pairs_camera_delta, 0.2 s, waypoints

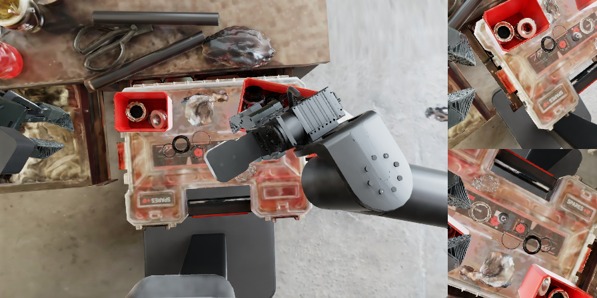R 35 -19 647, -27 8 96, -48 -87 -7, 36. L -298 -24 596, 27 13 96, -51 86 3, 31. Camera 769, 0 3 -100

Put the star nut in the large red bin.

R: position x=-26 y=+18 z=+40 rotation rx=-1.3 ry=-0.7 rz=+1.0 grip=+1 | L: position x=+0 y=+0 z=+0 rotation rx=+0.1 ry=+0.0 rz=+0.1 grip=+1
